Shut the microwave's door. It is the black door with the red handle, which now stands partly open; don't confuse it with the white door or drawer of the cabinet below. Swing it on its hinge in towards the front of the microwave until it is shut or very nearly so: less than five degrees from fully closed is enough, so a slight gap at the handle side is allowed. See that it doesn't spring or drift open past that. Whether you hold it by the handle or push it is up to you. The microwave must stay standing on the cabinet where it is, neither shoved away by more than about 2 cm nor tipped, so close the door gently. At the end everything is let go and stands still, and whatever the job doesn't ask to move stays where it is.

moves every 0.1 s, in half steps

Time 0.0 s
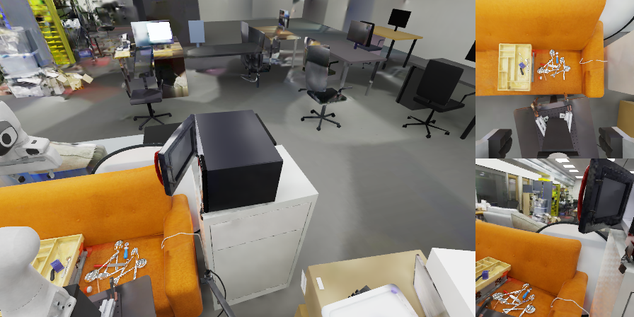C538 R320648404499600498597501524078e349561294

R520504519502500496460
R539506538501502494460
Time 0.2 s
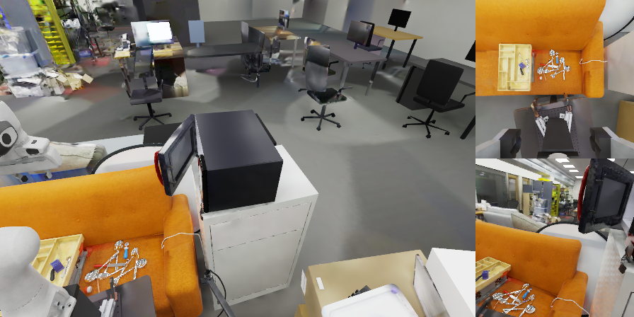C538 R320647405499600499597501524062e349561294

R579514575503502486460
R610522607502504479460
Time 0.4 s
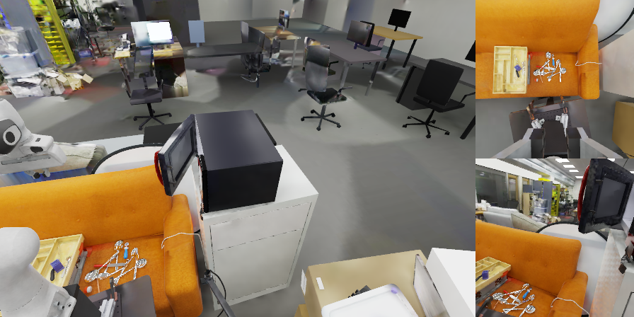C538 R323647407502600501597498524019e348560295

R634532630500504469482
R643538643498506463500
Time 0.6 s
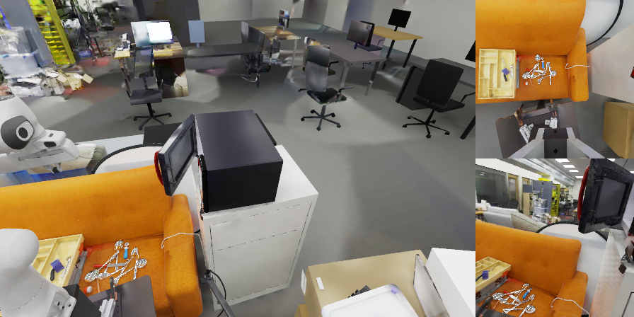C538 R335648417511599503597488521000e345557304

R643542648499506457500
R642542650501506453500
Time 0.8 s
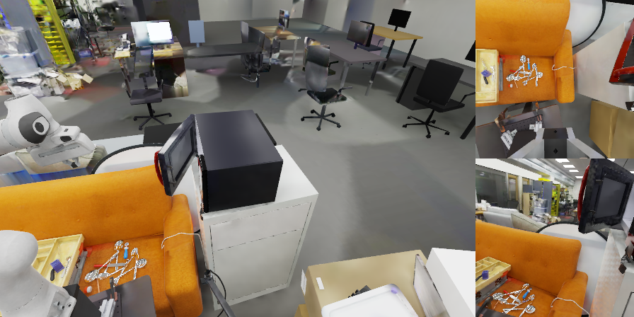C538 R346650427522597504595477520000e342555315

R640540649503510450500
R638538645504512448500
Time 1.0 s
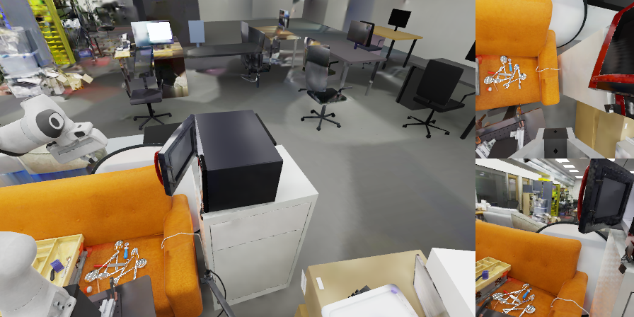C538 R357652437535593505592465518000e342554326

R638536643506512447500
R639534641507510445500
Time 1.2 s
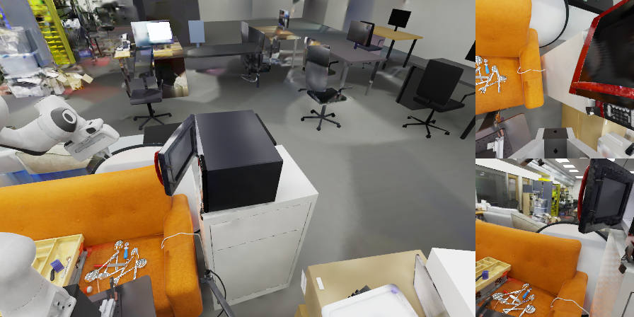C538 R368654446549587505586451515000e342555338

R643534639508510448500
R647534636507510450500
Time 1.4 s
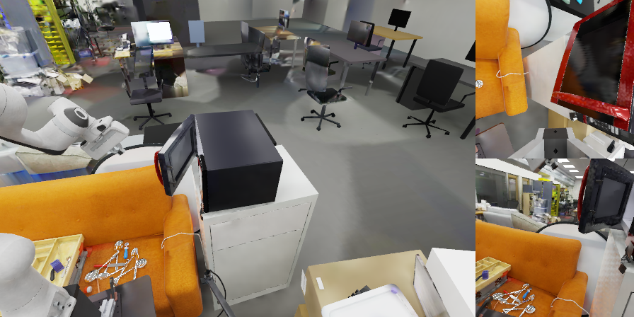C538 R378656456560580507579440512000e344558348

R655534627507512454500
R660532623506512456500
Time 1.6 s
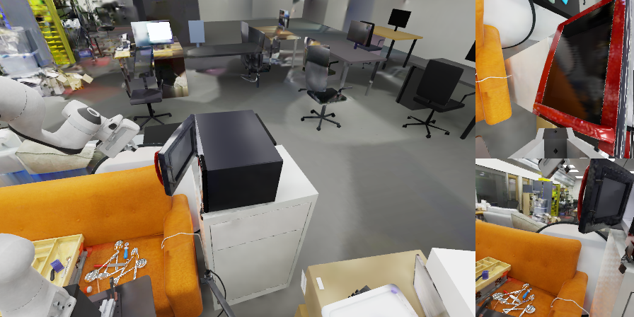C538 R390658464569572507572431509000e346562358

R656530605506510461500
R648526588506508465500
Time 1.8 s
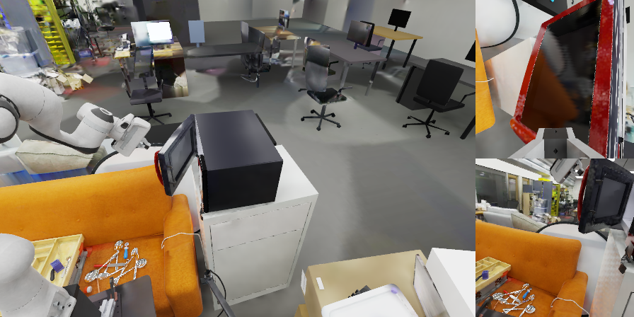C538 R398659470574567506566426507000e347565365

R626522561504506475500
R607516540503504481500
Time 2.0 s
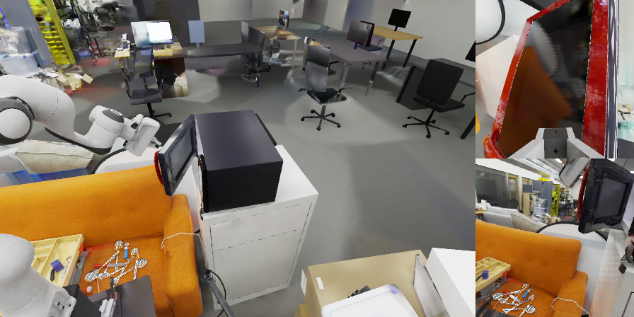C538 R411661475580560505560420505000e350570373

R589510520504502488500
R576506505504500493500
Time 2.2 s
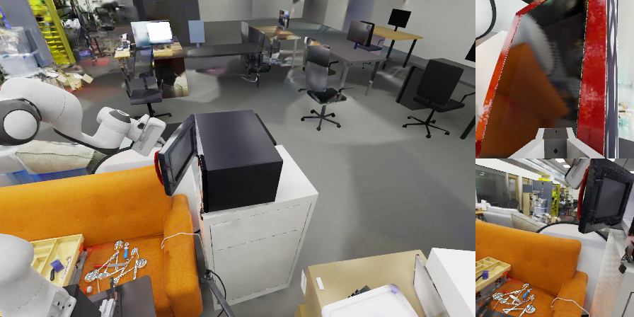C538 R417662476581558504558419505000e351572375

R575506493
R577506485
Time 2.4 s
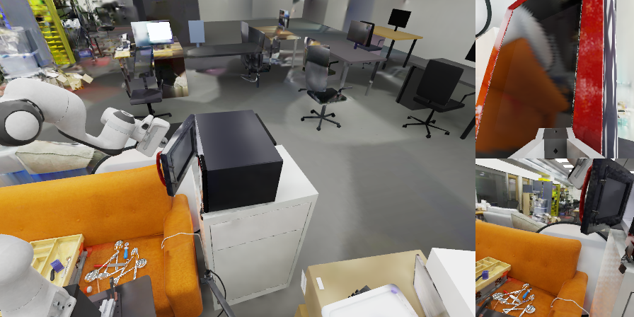C538 R420662476581558504558418504000e352572375

R585508482
R589510482
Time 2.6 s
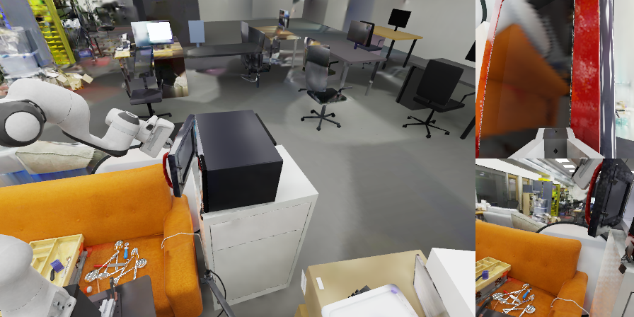C538 R427662474582558504558418503000e354573375

R587510488
R581512494
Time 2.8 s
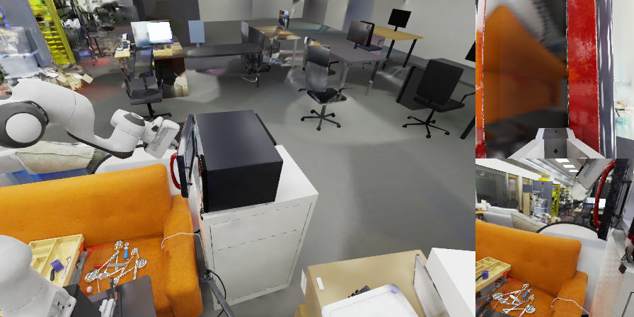C538 R434662472582558504558418502000e356573375

R566510502
R557510506
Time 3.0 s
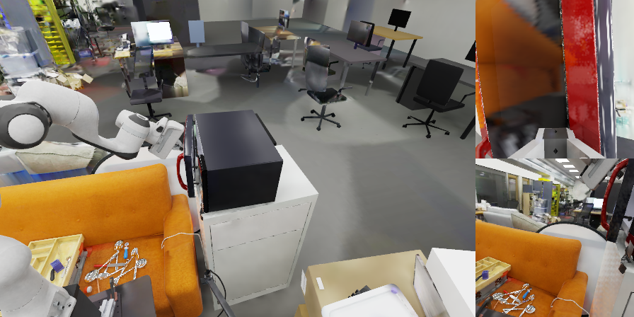C538 R438662471582558504558418502000e358574375

R543510508
R536510509
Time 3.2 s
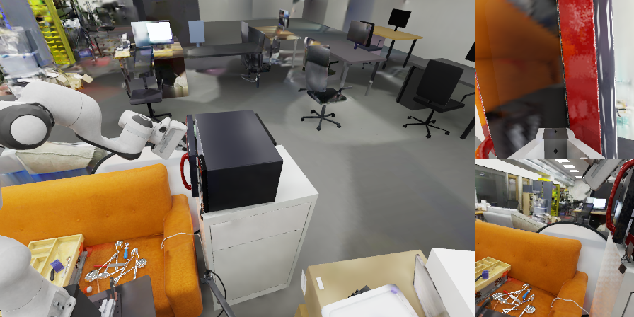C538 R441662471582558504558418502000e359575376

R531508509
R530508508
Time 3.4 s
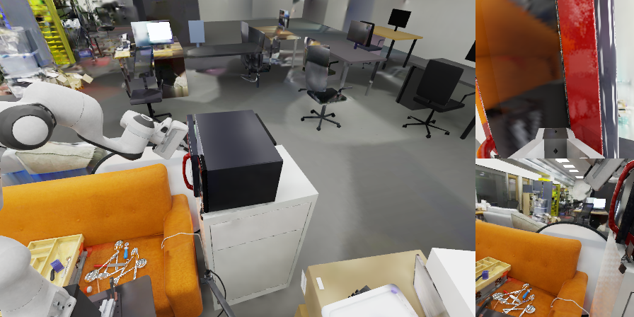C538 R442663472582558504558418502000e359575376

R530508508
R530508508
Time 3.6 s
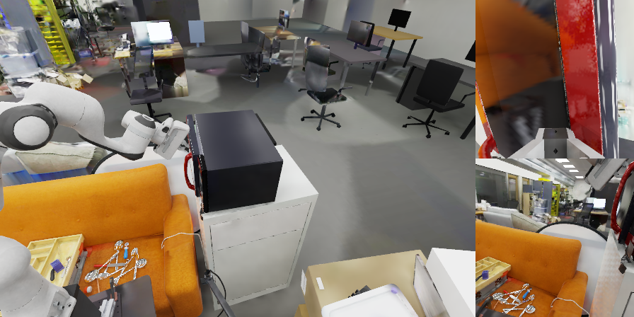C538 R443663472582557504557418502000e360576377

R528508507
R528508507
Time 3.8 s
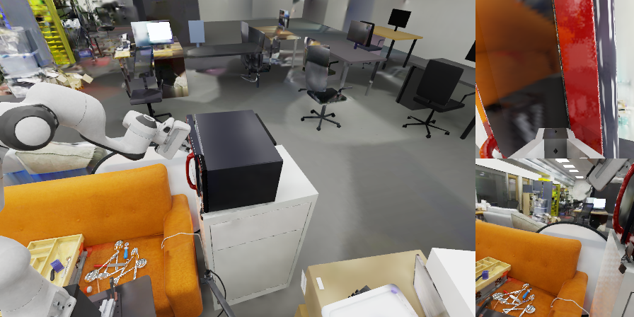C538 R445663472582557504557418502000e360576377

R528508507
R530508508
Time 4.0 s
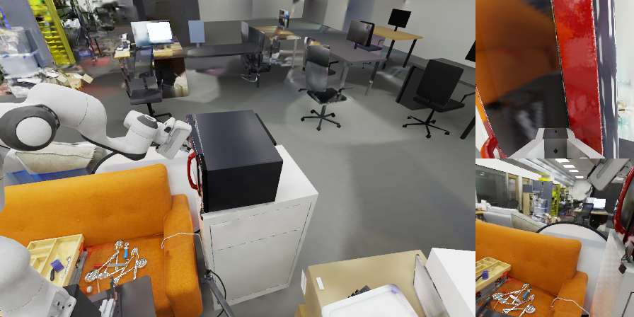C538 R445663472582557504557418502000e361576377

R525508508
R500500500500500500500
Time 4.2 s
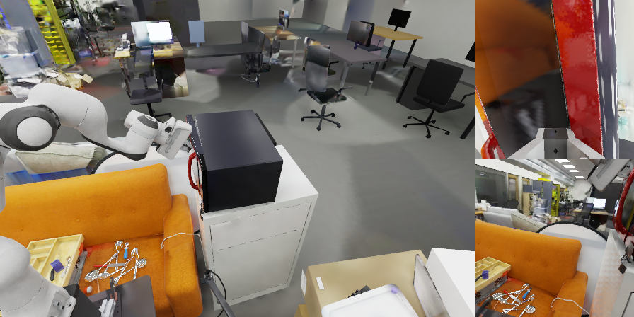C538 R446663472582557505557418502000e361576377

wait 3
R476498495
R454496488
R417482478500500500540
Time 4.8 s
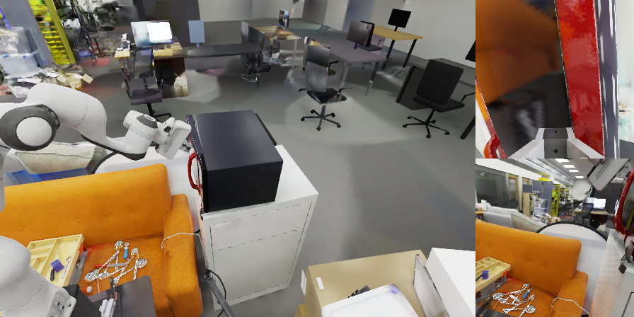C538 R445663473582557505557418503000e361576378

R386468465500502500540
R369444454500502500540
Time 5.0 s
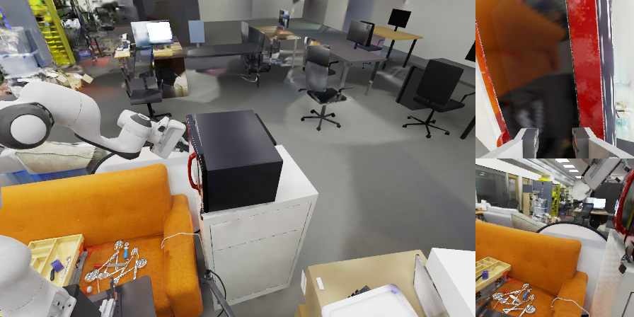C538 R436661472582557505557418503038e357574375

R363428447500502500540
R386430447502502501532
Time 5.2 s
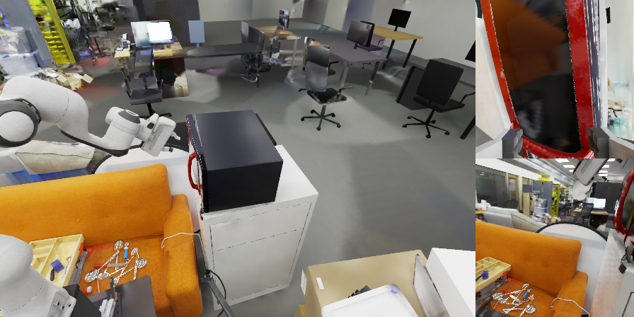C538 R427656471582556505556417503068e353569371

R411438451501502503519
R447464458
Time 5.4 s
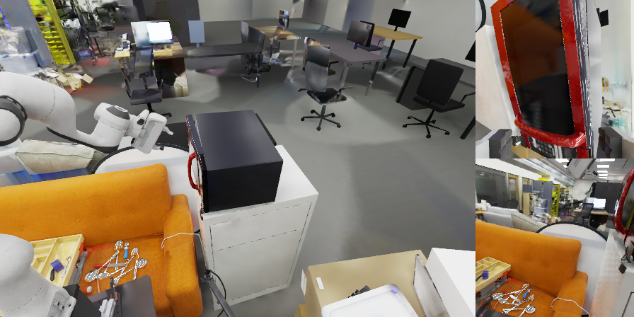C538 R421652469583556506556417503078e351566367

R472486466
R488502474
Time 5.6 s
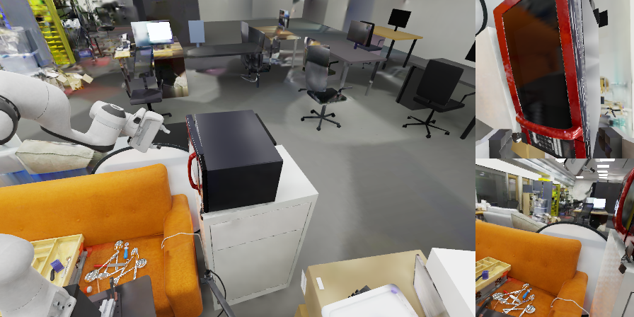C538 R419649468582556507556417503078e350564363

R493508479
R495508484
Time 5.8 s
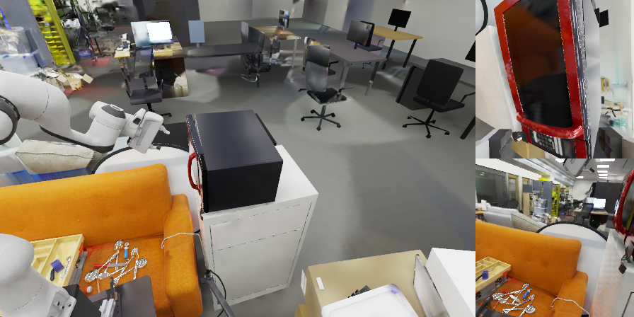C538 R419649467582556506556417503078e350564363

R495506484
R495502488
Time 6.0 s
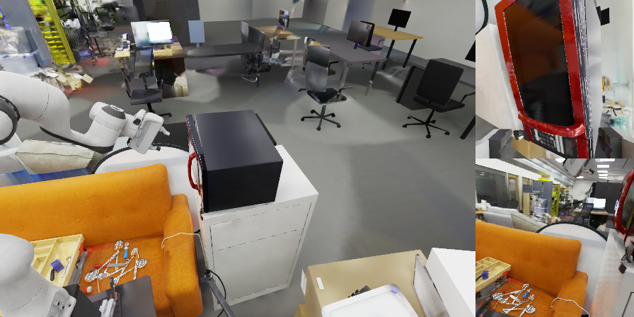C538 R418650466582557505557418503078e350564363

R496498491
R496496494
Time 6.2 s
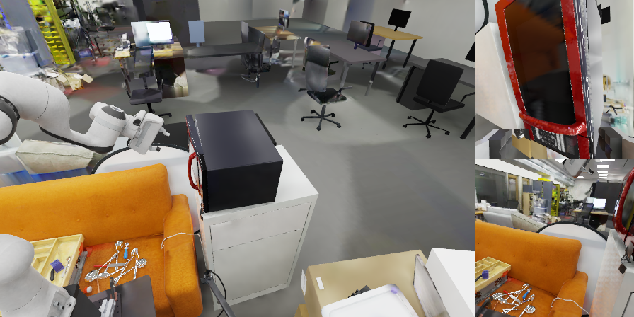C538 R418650466582557505557418503078e350564363

R496496496
R496496498
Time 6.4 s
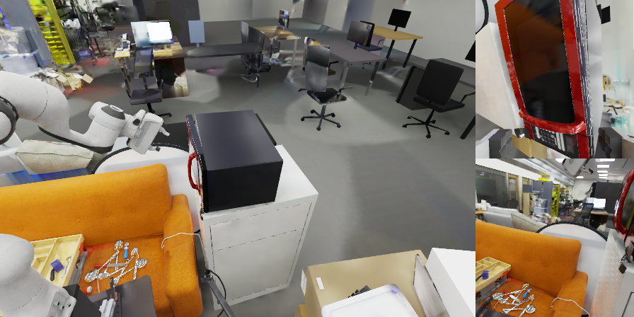C538 R418650465582557505557418502078e350564362

hold
hold
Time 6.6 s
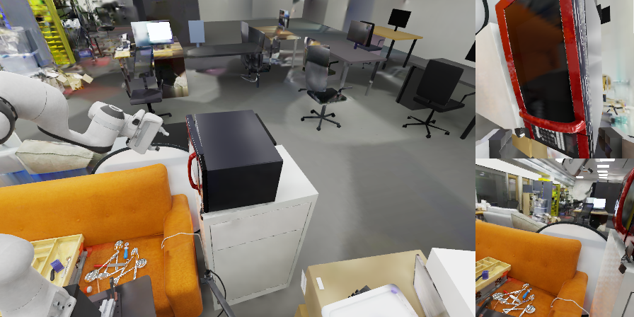C538 R418650465582558505557418502078e350564362

hold
hold
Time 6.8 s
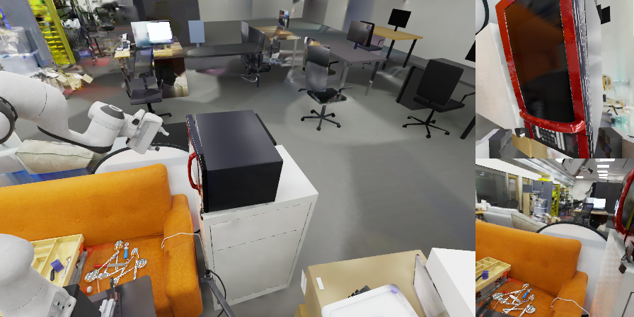C538 R418650465582558505557418502078e350564362

hold
hold
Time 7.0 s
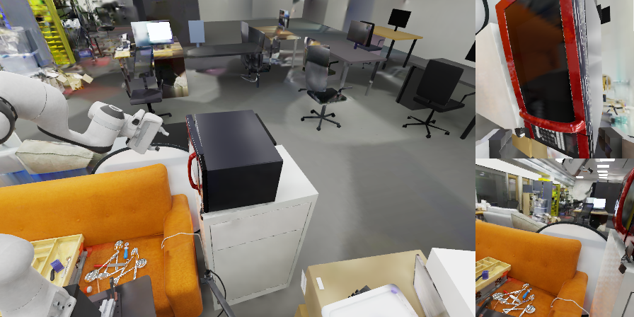C538 R418650465582558505557418502078e350564362

hold
hold
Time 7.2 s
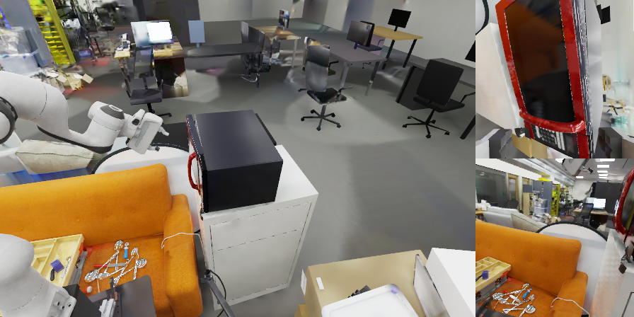C538 R418650465582558505557418502078e350564362

hold
hold
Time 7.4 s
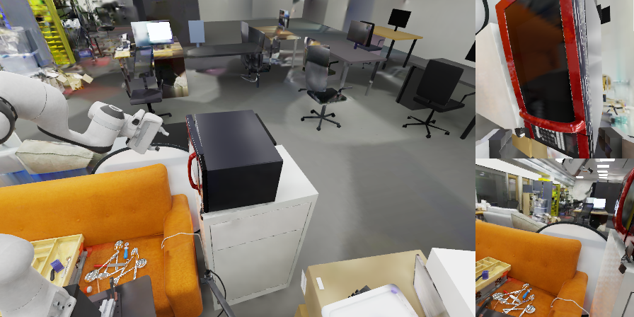C538 R418650465582558505557418502078e350564362

hold
hold
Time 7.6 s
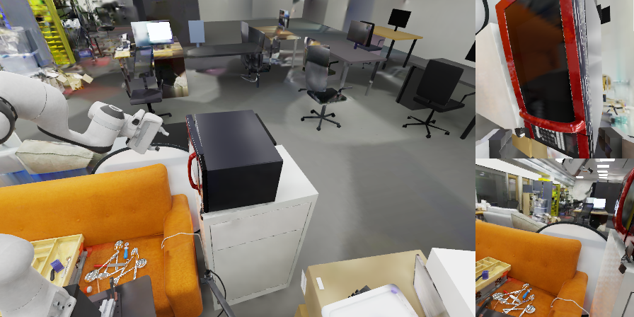C538 R418650465582558505557418502078e350564362

hold
hold
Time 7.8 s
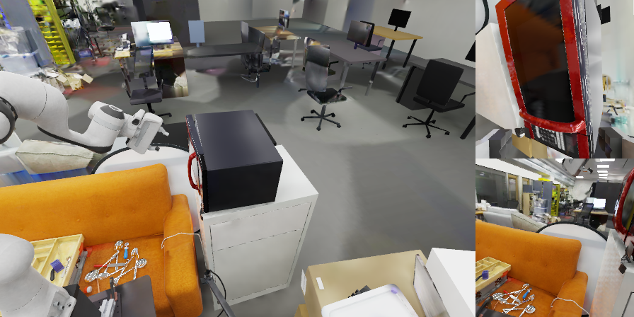C538 R418650465582558505557418502078e350564362

done
